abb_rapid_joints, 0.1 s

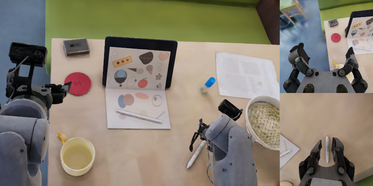R joints -92 -102 93 -112 -110 39 79, 337 -279 34, 28 -28 -92, -71 -70 0, 33. L joints 88 -85 -92 -126 79 -6 -63, 462 238 222, 81 -12 -58, -14 -99 0, 121. Camera 101 190 840, 44 -27 -85, -15 -96 23
T_ROB_R: MoveAbsJ [-91.8,-101.6,92.9,-112.2,-109.9,38.7,78.8], vmax, fine, tool0;
T_ROB_R: g_MoveTo 33.0;
T_ROB_L: MoveAbsJ [88.5,-84.5,-92.1,-125.6,78.9,-5.7,-63.1], vmax, fine, tool0;
T_ROB_L: g_MoveTo 120.6;

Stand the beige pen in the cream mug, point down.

T_ROB_R: MoveAbsJ [-92.3,-101.9,93.1,-111.5,-109.0,39.2,77.7], vmax, fine, tool0;
T_ROB_R: g_MoveTo 31.8;
